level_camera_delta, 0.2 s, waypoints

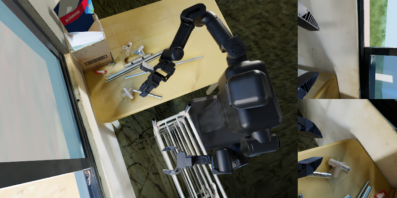R -50 1251 370, -61 67 -43, -2 52 85, 48. L 56 1193 -30, -96 28 -2, -3 -2 100, 94. Camera 1382, 0 97 25, 100 0 0

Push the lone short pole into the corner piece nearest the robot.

R519526503511508484501
